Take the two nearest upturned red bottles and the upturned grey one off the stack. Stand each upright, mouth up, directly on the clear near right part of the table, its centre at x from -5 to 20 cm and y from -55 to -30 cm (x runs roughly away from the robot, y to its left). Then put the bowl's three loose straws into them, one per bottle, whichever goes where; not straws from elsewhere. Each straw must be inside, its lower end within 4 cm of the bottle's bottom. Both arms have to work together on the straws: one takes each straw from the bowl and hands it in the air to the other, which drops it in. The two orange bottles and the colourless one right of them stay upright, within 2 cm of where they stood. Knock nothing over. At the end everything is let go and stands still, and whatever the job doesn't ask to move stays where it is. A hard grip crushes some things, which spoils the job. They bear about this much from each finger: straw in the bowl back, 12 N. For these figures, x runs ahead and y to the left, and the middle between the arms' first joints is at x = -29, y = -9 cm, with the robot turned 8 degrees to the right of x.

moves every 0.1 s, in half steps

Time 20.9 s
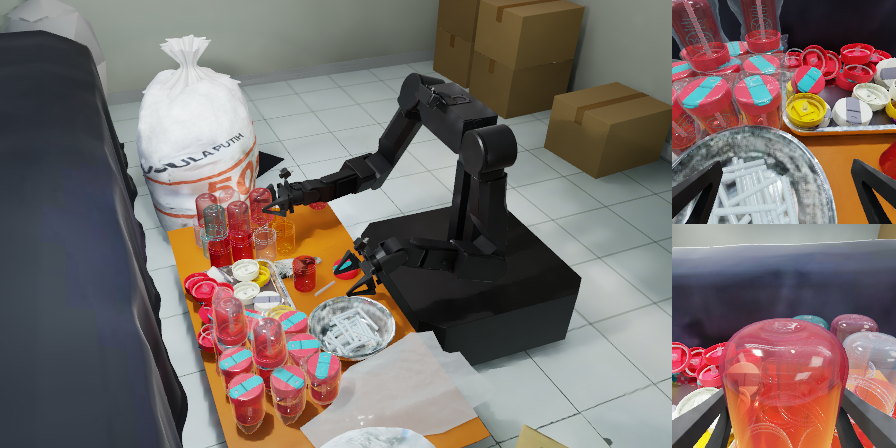C534 R438766670411501455455502589069e530773750 L503776584413539468466502594099e616785613

R502500507
hold
hold
hold
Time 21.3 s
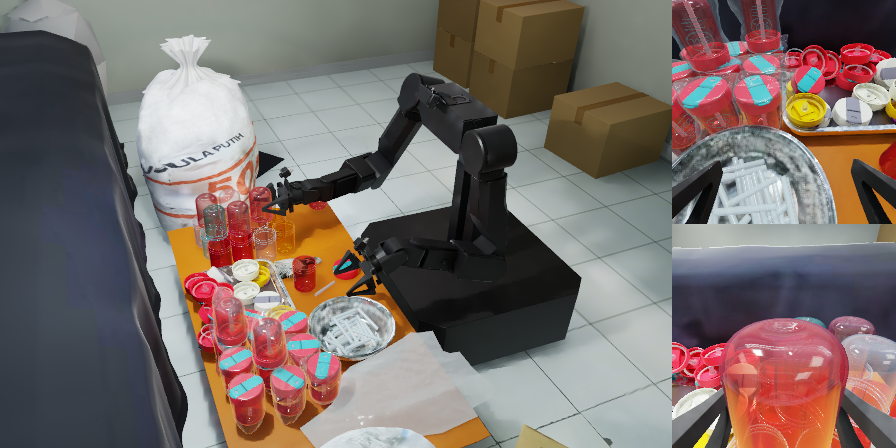C534 R438765670411500455455501589069e530773751 L503776584413539468466502594099e616785613

hold
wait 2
R522502510
R543502522
R559506530
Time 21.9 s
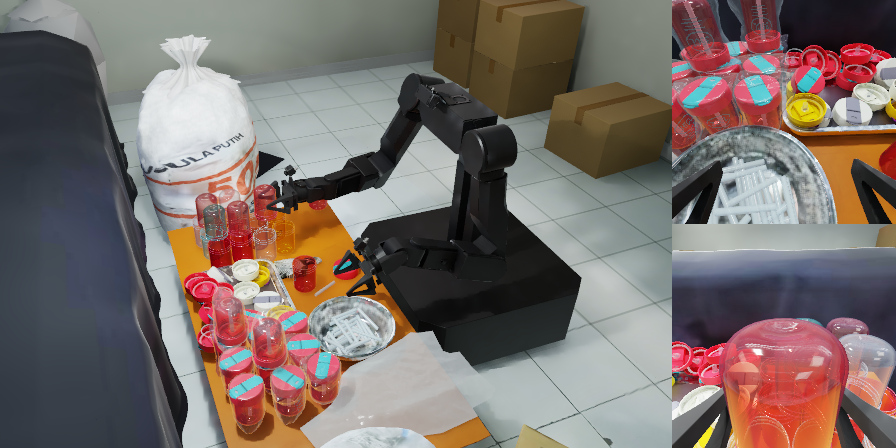C534 R443765673411499455455500589069e533773753 L503776584413539468466502594099e616785613

R559508530
R556500526
R554498528
R554500532515502505490
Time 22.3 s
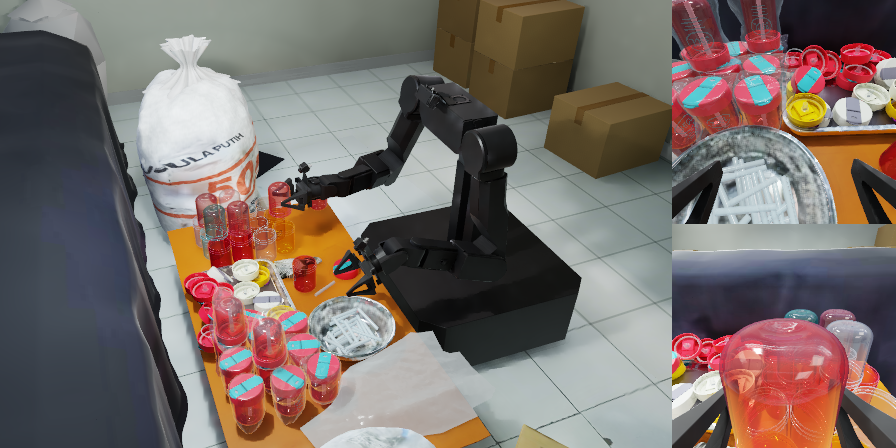C534 R454765679410500456456497590069e542774761 L503776584413539468466502594099e616785613

R554504534532502511490
R552502533534500512490
R552506531534500512490
R552508533534500512490
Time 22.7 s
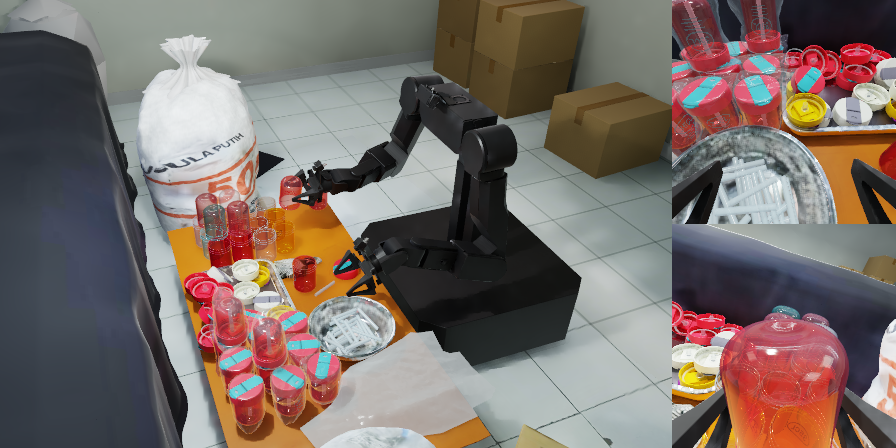C534 R463764687409500458460469586069e547770771 L503776584413539468466502594099e616785613

R550510537536500511490
R547508542536500511490
R545508541535500510490
R545508541535500510490
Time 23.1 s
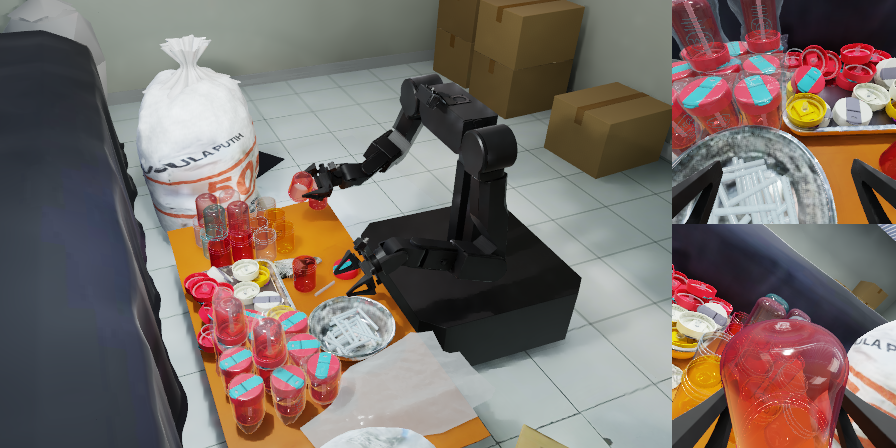C534 R471764696408502460466443575069e551764782 L503776584413539468466502594099e616785613

R545510541535500510490
R544510543536502511490
R544510543536502511490
R542508543535502510490
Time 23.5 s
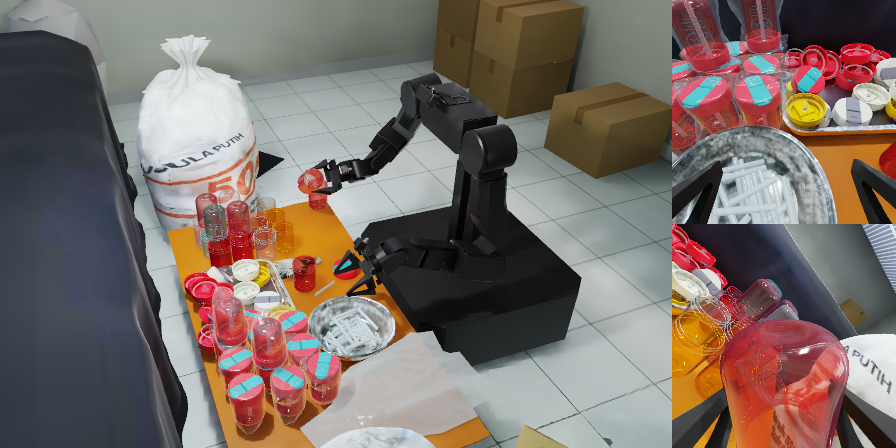C534 R479764705407503462475421556069e555755792 L503776584413539468466502594099e616785613

R541508545535502510490
R541506545535502510490
R540504548536502513490
R538504548536502513490
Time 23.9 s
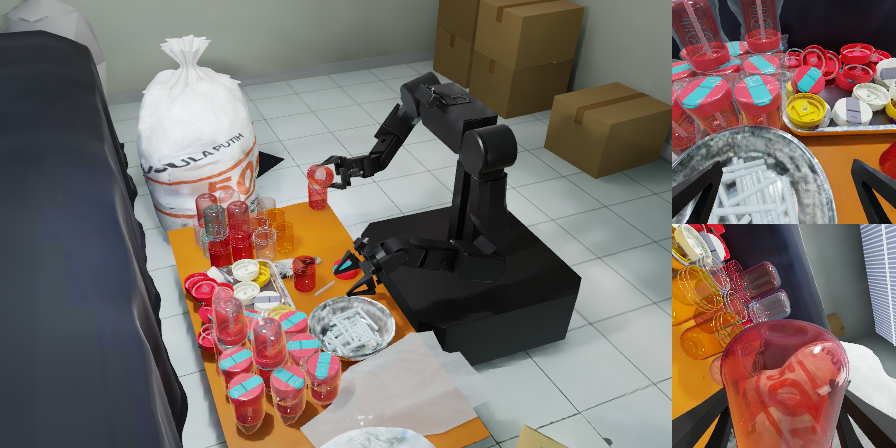C534 R487765714407502464485407533069e558745800 L503776584413539468466502594099e616785613

R538508549535504510490
R523506530562500522490
R509506510591498530490
R497498503596498534490
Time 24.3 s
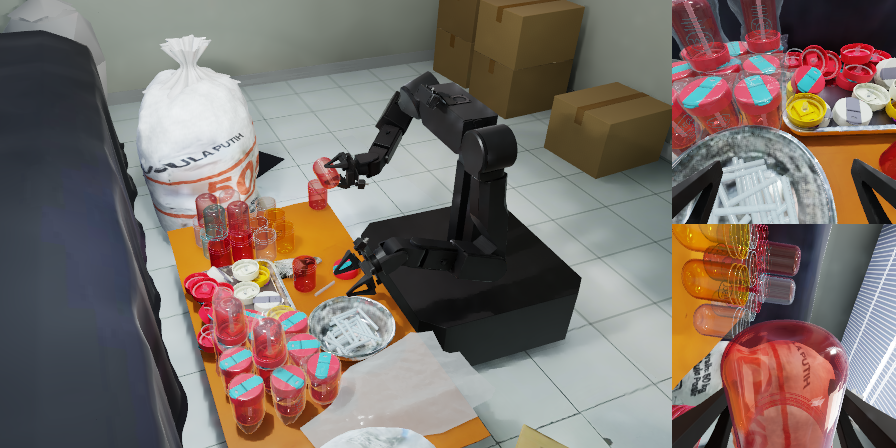C534 R491767720406505466503403476069e557736805 L503776584413539468466502594099e616785613

R498486495593494537490
R497484490591494537490
R500488489593494537490
R500512487563494527490
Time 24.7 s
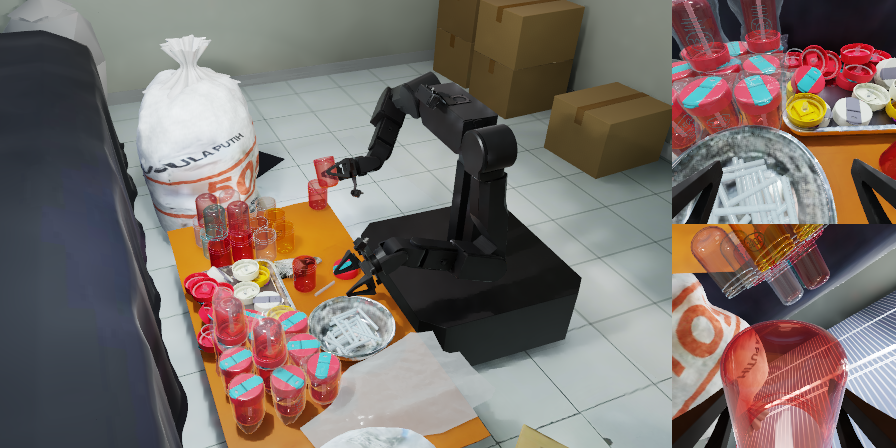C534 R491766720406503466527446420069e549733805 L503776584413539468466502594099e616785613

R502542488536496513490
R499566497535500510490
R494576498535502510490
R494574498536500513490
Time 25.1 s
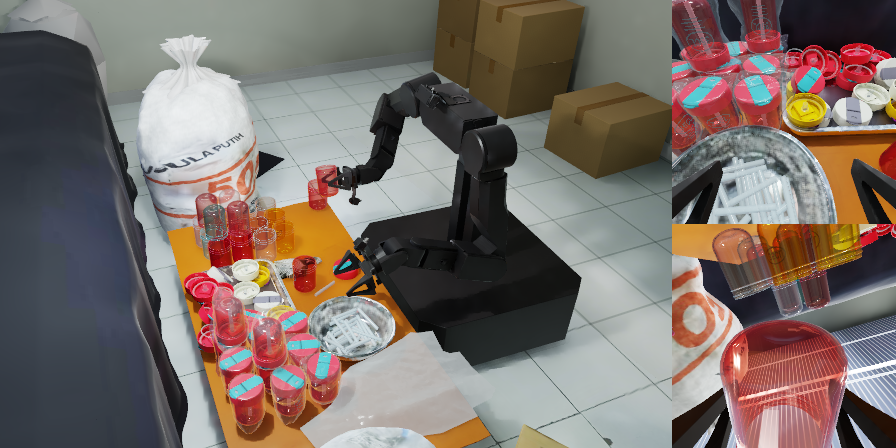C534 R491776719407502464534473410069e546738802 L503776584413539468466502594099e616785613

R494574498536500513490
R494576500536502511490
R495574496536500511490
R496548494520500505490
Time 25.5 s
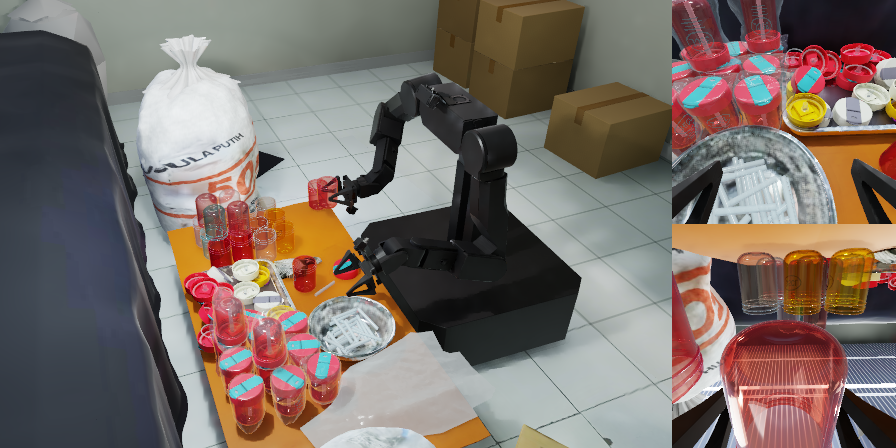C534 R491788720407503464536499407069e544745797 L503776584413539468466502594099e616785613

R495544496e471514479
R494542498e469514478
R491544495
R494532500
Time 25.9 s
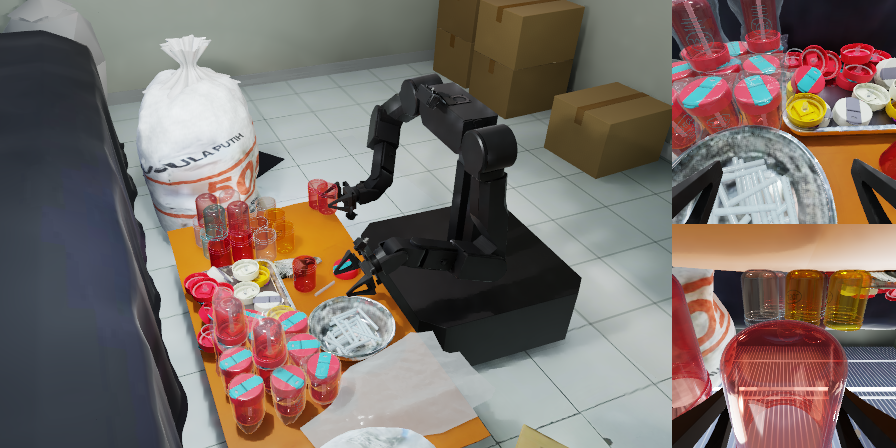C534 R491794720407503465536500407069e541746794 L503776584413539468466502594099e616785613

R495528496
R496526494
R495528496e483512483
R496526494e481510483
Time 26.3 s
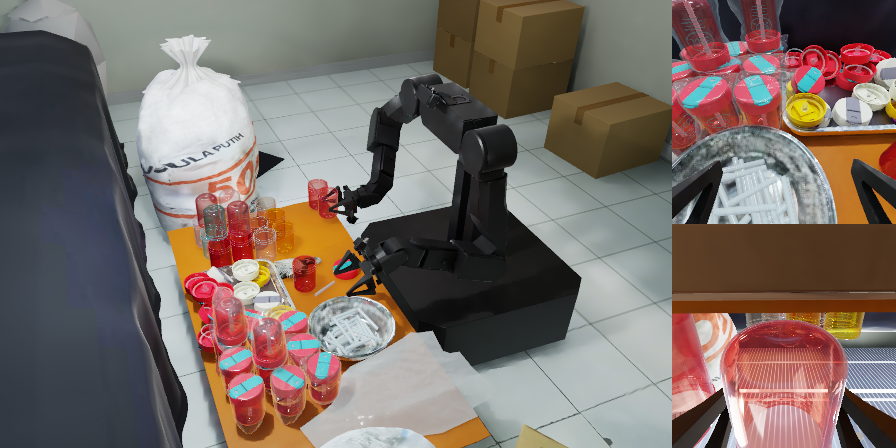C534 R492798720406504465535499406069e541748793 L503776584413539468466502594099e616785613

R492516493
R492516497
R494518494
R494520494
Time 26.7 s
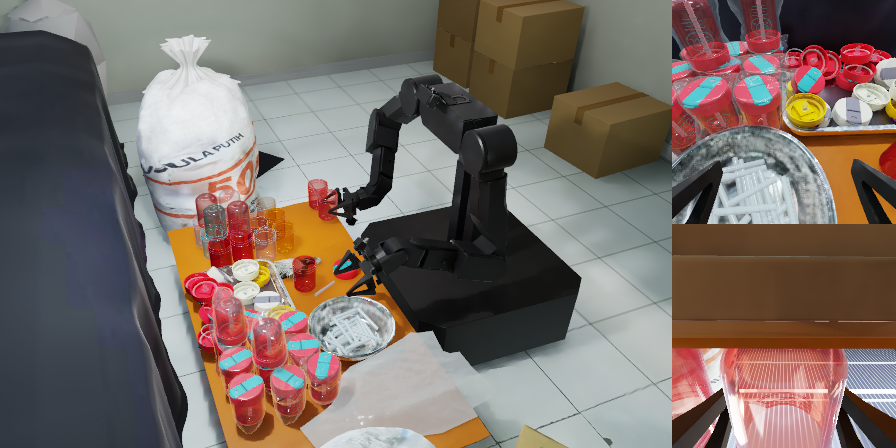C534 R491800720407504465535500407069e540748792 L503776584413539468466502594099e616785613

R494514494
R493508495
R494506494
R494506494
R494506494
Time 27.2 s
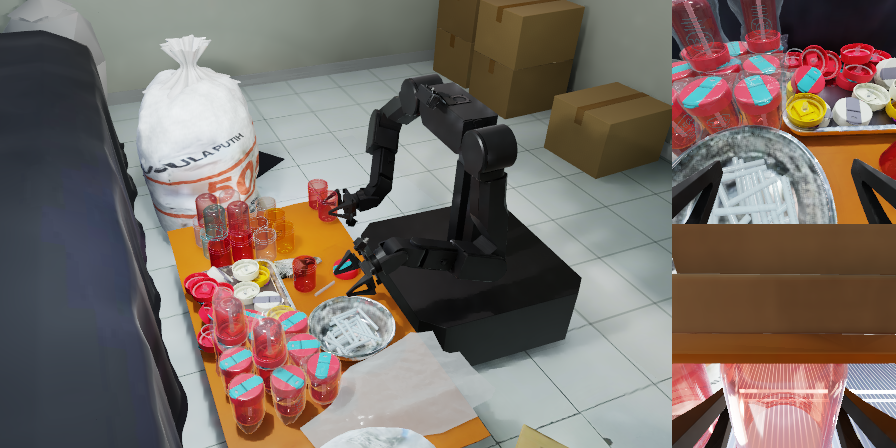C534 R491801720406504465535500406069e540749792 L503776584413539468466502594099e616785613

R494506494
R496502494
hold
hold
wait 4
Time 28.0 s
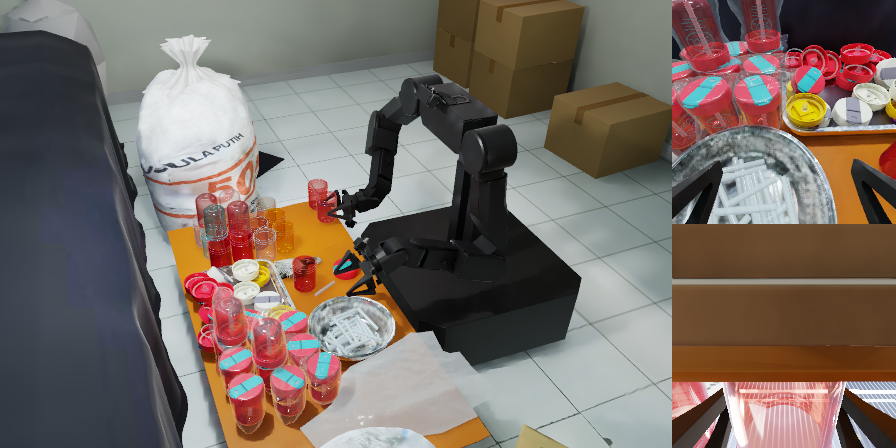C534 R490802719406503465535500406069e539750791 L503776584413539468466502594099e616785613

R500500500500500500514
R500500500500500500505
hold
hold
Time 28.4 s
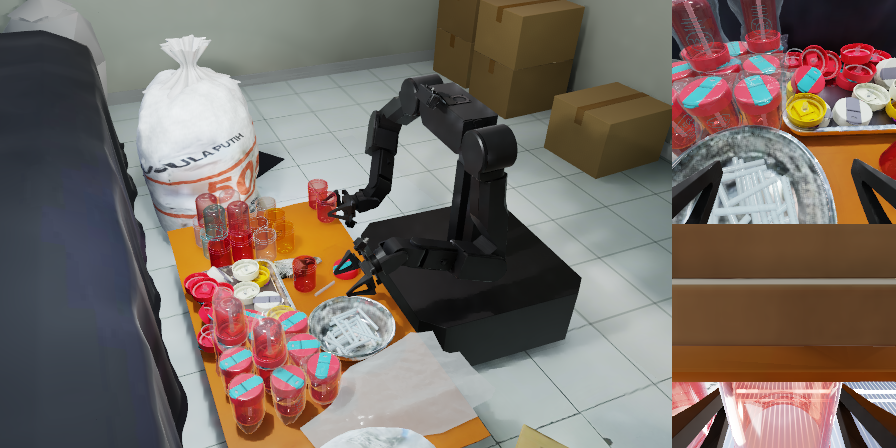C534 R490802719406503465535500406074e539750791 L503776584413539468466502594099e616785613

hold
hold
hold
R502494501500500500517
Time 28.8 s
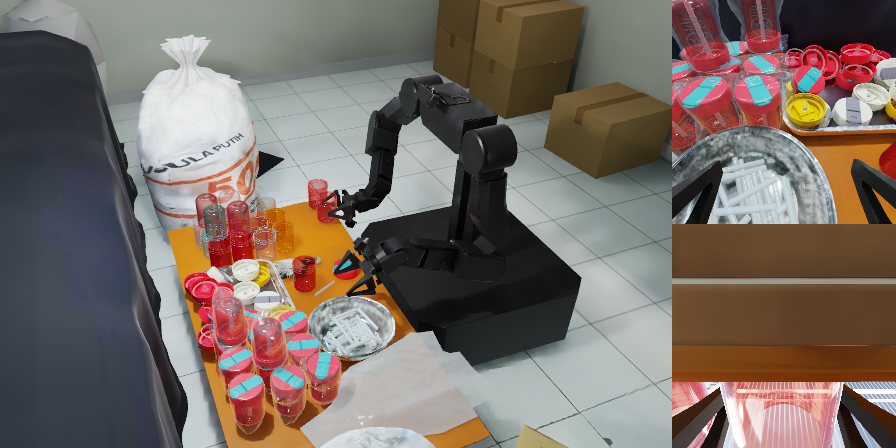C534 R490802719406503465535500406077e539750791 L503776584413539468466502594099e616785613

R502488501500500500517
R500460500500500500510
R501432498
R501412498
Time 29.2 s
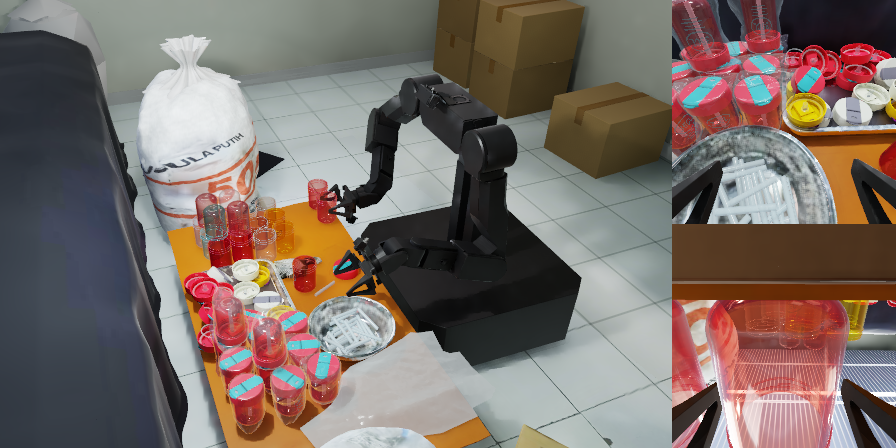C534 R491795719406505467533500406089e539747793 L503776584413539468466502594099e616785613

R500434500
R501434496487498500500
R501426498479500494500e489456524
R501412503475500493500e491444531
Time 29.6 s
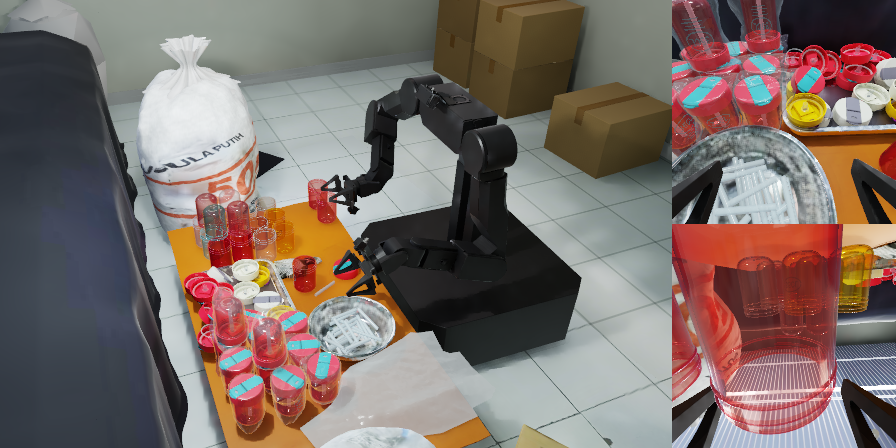C534 R491786719406506467533492406089e537742796 L503776584413539468466502594099e616785613

R498430499484496498500
R497432497482498498500
R502428501479500493500
R503410503476500496500
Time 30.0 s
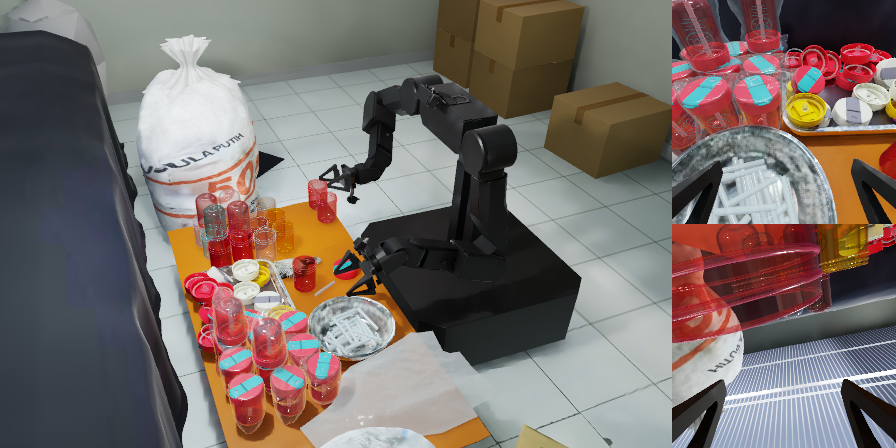C534 R489771718406504466532475409089e536734800 L503776584413539468466502594099e616785613

R508438503484500497500
R512476502450500480500
R510498501409500463500
R501500520408506465500
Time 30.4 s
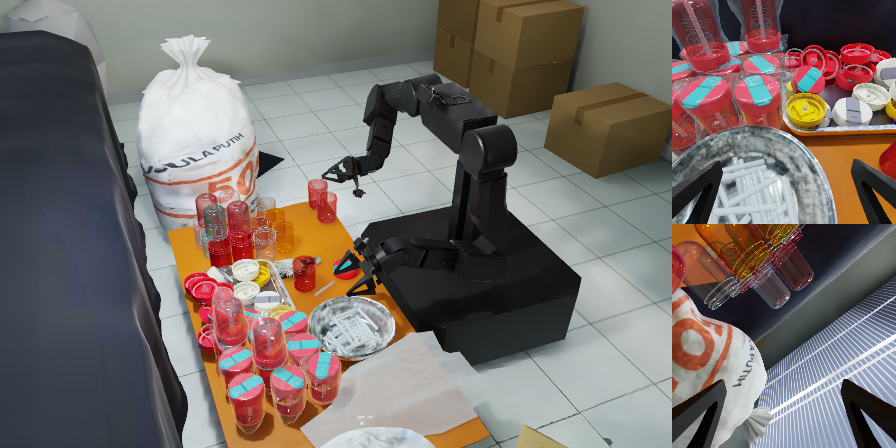C534 R491764716407502463524427436089e540729804 L503776584413539468466502594099e616785613

R494510523411508464500
R498512518411506464500
R500516517410504461500
R504518512406504460500
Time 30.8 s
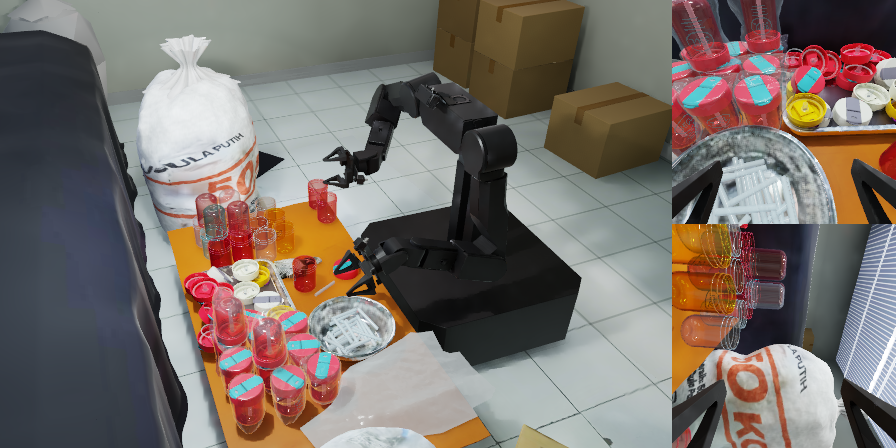C534 R490763718407502464497400503089e545730805 L503776584413539468466502594099e616785613

R505518510405506462500e546550491
R484516498439504474494e526544486 L504502495500506489461
R465514490469502485494 L510506489499512478461
R445500487476498491500 L510496478495514477476
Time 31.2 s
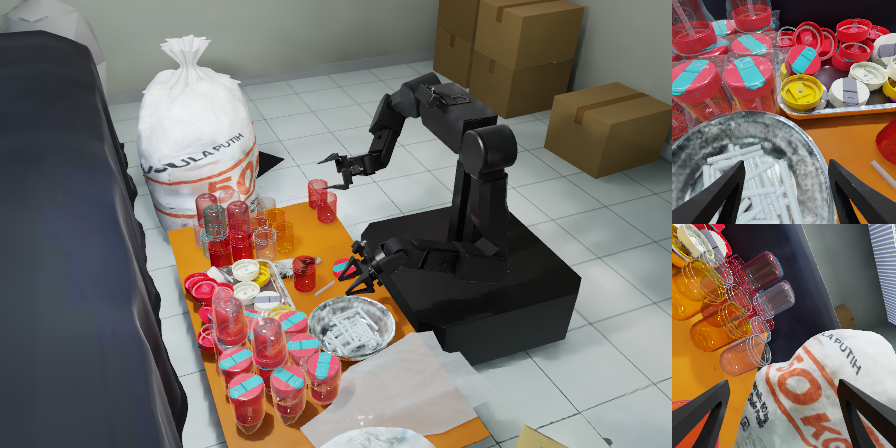C534 R485766717407505464478413544083e548738802 L505780585417550474473504596060e616784609

R438490482474498495500 L508484473495514479500
R443496482475500493500 L505482474496514482500
R445498482475500493500 L508486471494514481500
R445498482475498493500 L508490471495514479500
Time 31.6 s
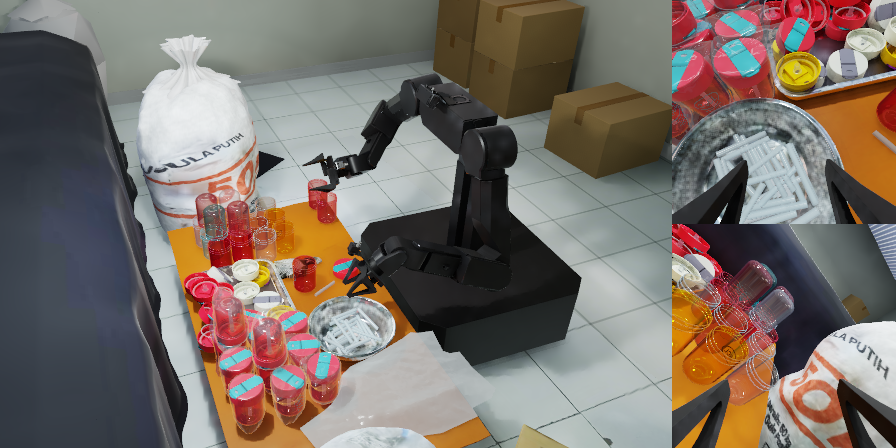C534 R474766713408505462471426561083e543743798 L507780582424564484485508599059e615780597

R442498484477498492500 L508492471495512477500
R440494485477500494500 L508496471495512477500
R439492487474500495500 L508500473495514477500
R441496485475500493500 L508504471496514475500
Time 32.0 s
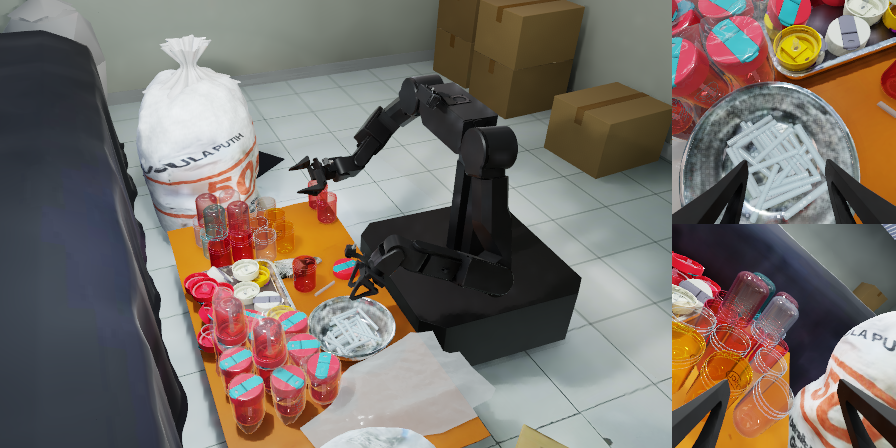C534 R463767708409504459464441573083e539747793 L510780578435576490497510599059e613775587

R439496487476502491500 L507502475496514475500
R437494486475502493500 L506504477496514475500e486452427
R439494487475500493500 L507504479498514476500e488444419
R440504489476500491500 L513506471493514472500
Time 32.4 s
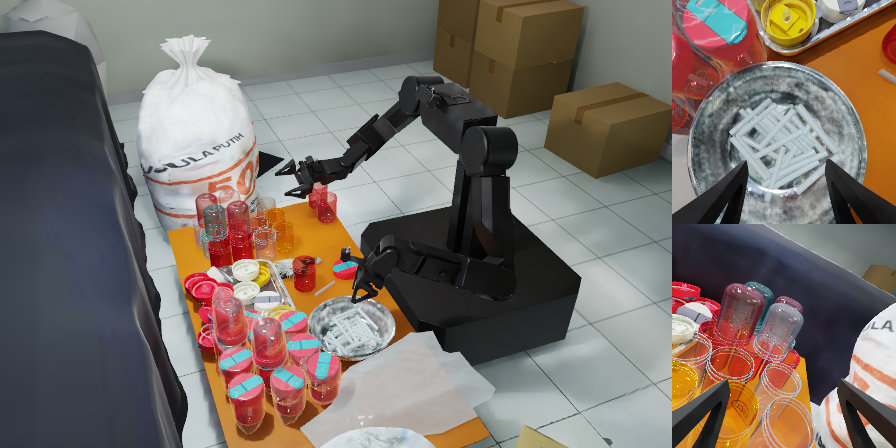C534 R453767704410504457459458581083e535751788 L512781576447585496508510599059e611768575

R439504491475502493500e489532464 L509504474495514473500
R440512489474502491500e491536459 L507506481499514474500e480440436
R442520490474504491500 L509506476497514473500e483430428
R445528493476504491500 L515506463491514471500
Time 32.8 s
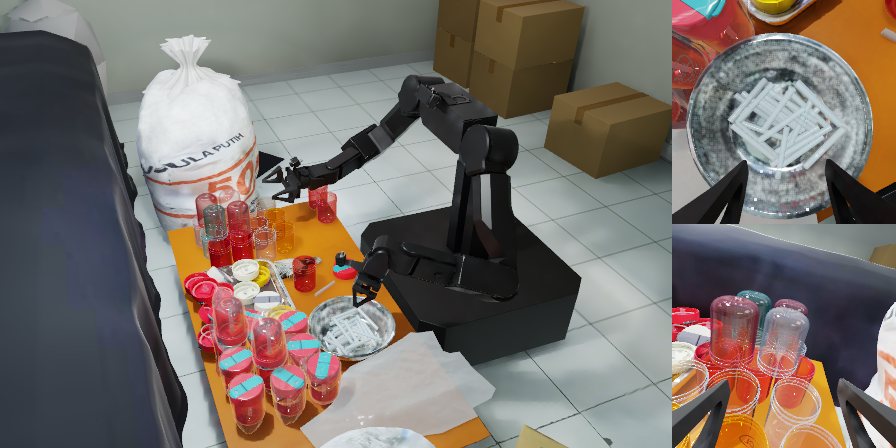C534 R442770699411501455456480587083e533758779 L514782573466594501523508597059e607756563

R450532493476502489500 L509506474496512475500
R468524501487502493500 L503506484499508485500e485436452
R471520504489504496500 L509502476495506485500e488440457
R472520501485502495500 L511502476495508483500
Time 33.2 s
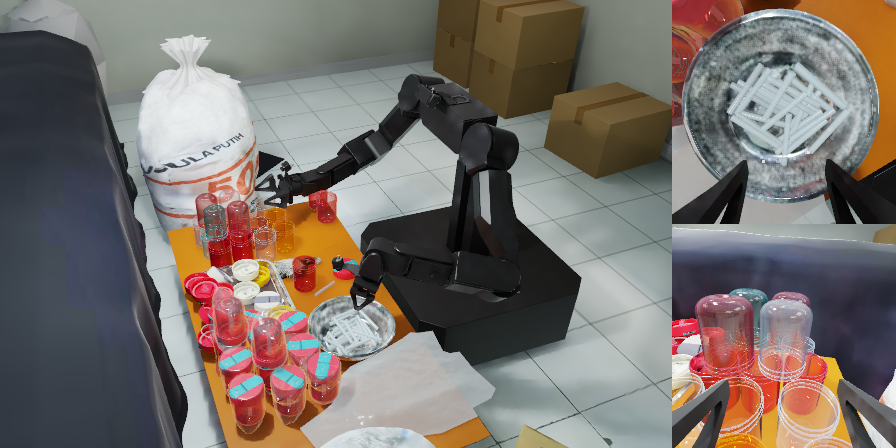C534 R436775697411500455455494589083e531761774 L516782571477597503531505595059e604746555

R472522496487502493500 L506502483497506484500
R478514501491502497500 L503502486498502489500e485452471
R479504505 L506500479495504490500e489450473
R480500503 L507500479495504490500
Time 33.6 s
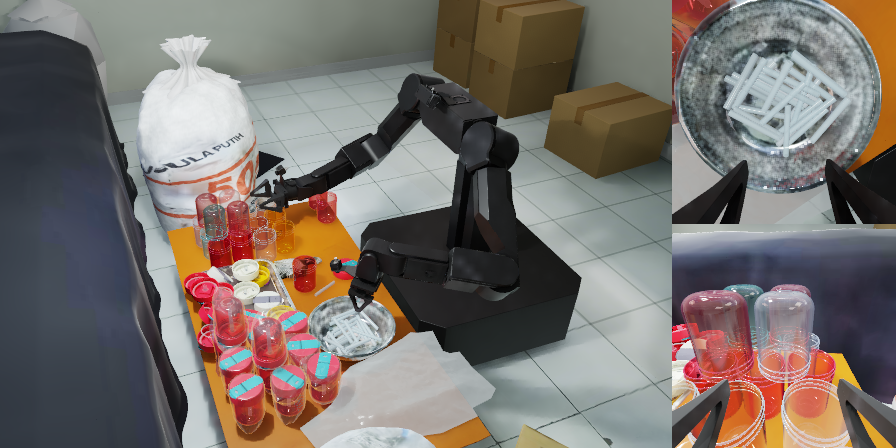C534 R432778696411500455455500589083e529762770 L517783570485599503535503594059e601739550

R482496498 L506502483497504490500
R484498498 L504502489499504491500e487462483
R484500497 L503500484499502491500e485452478
R484500498 L507496475495502490500
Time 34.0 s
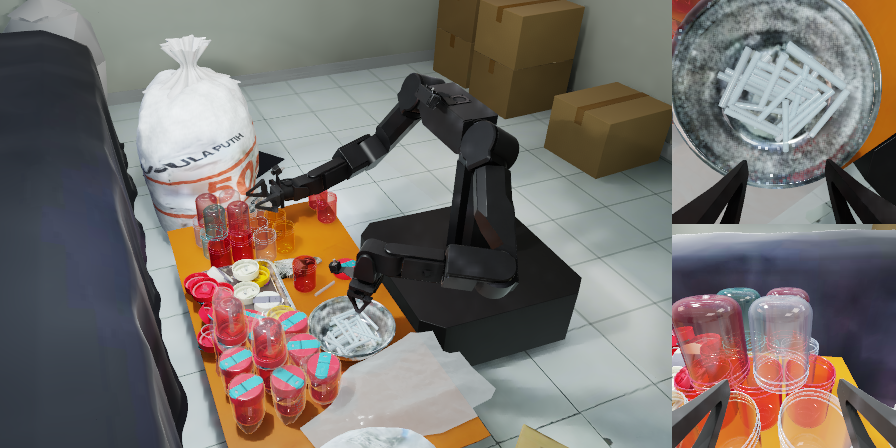C534 R429777695411500455455500589083e527762768 L517783569491600503539500592059e598733548

R488500498 L505498480496500492500
R496500501 L503502492e494476492
L499500496e495478490
L501496485
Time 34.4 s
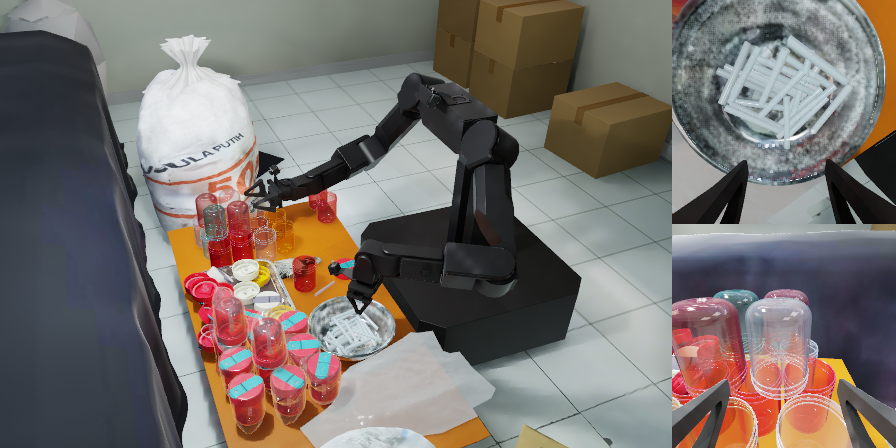C534 R427777695410500456456500590083e526762767 L518784569494600503539500592059e597731547

L502496488
L501498492
L500498494
L500498494
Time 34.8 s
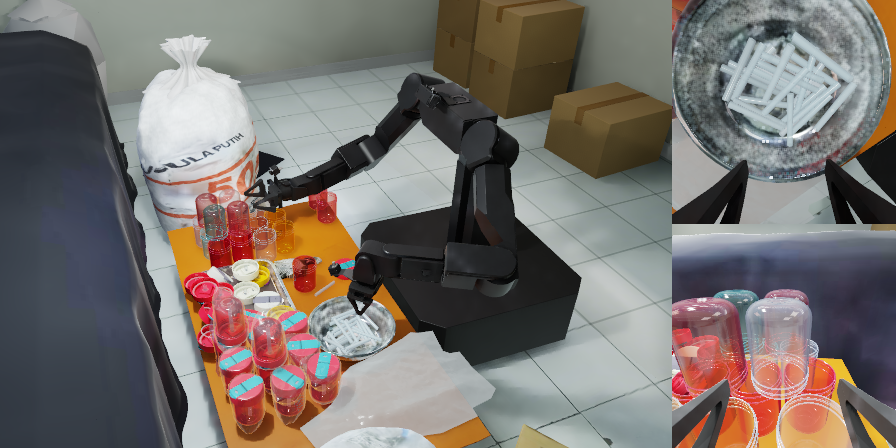C534 R427777695410500456456500590083e526762767 L518783568494600502539500592059e597730547

L499498497
hold
hold
hold
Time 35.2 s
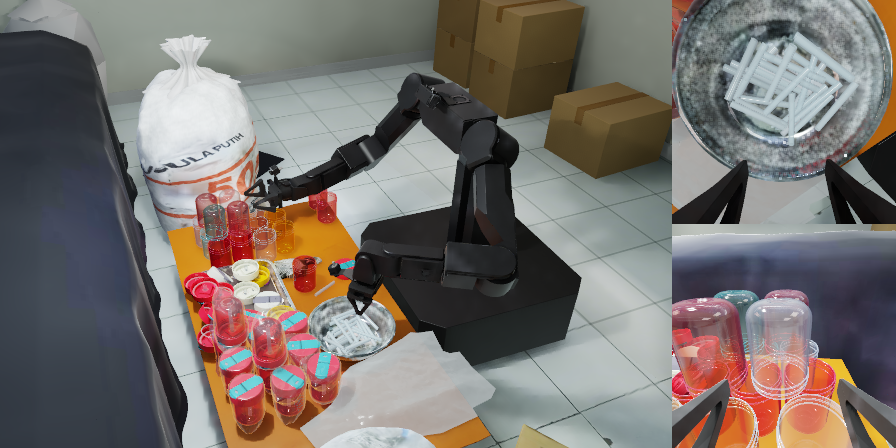C534 R427777695410499456456500590083e525762767 L518783567494600502539500592059e597730547

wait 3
R479504488
R460506475
R442502467
R438492461
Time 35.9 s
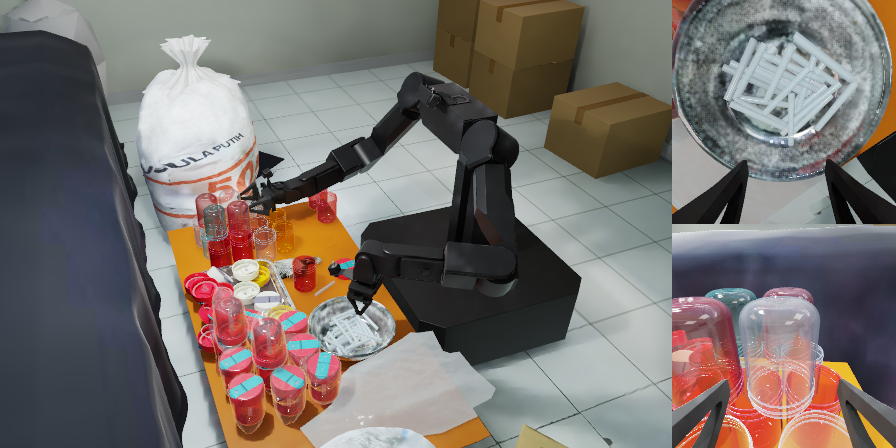C534 R420778691411500455455501589083e521762762 L518783567494600502539500592059e597730547

R442498471
R450502478
R466504483
R478502486
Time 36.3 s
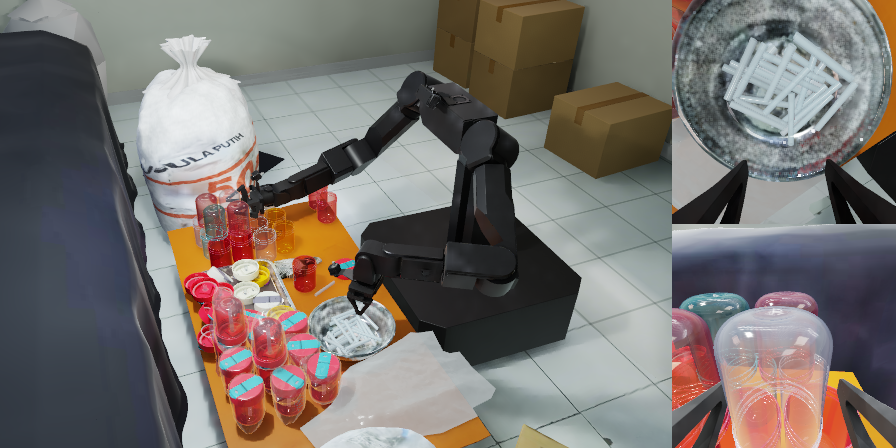C534 R412778688410500456456501590083e514760755 L518783567494600502539500592059e597730547

R489498490502500501477
R494496492502500501477
R496494492502498501488
R496494492502498501492
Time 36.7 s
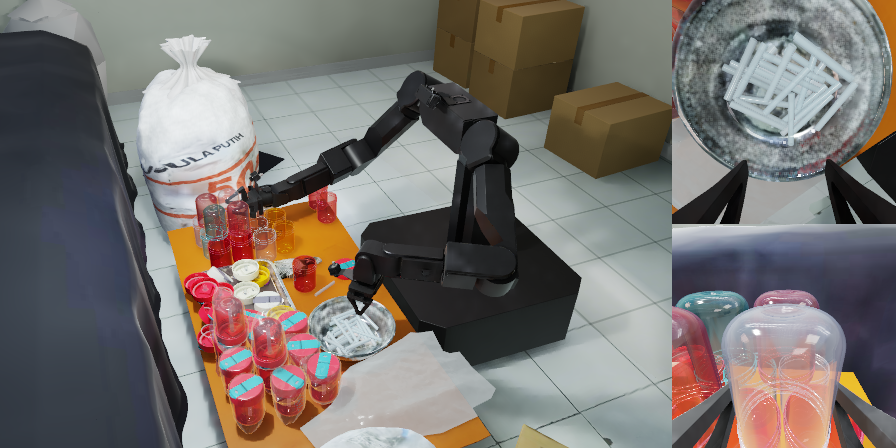C534 R412779687410500456456501590069e514760754 L518783567494600502539500592059e597730547

R496492494502500501492
R496492494501500503492
R498482495
R498472495
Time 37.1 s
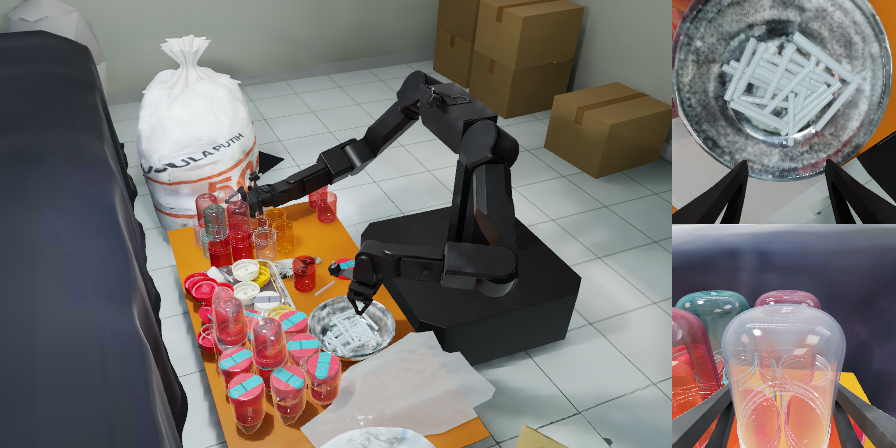C534 R411778687410501456456500590069e513759754 L518783567494600502539500592059e597730547

R499434496
R499396496
R499408496495498507490
R495440507495500509490
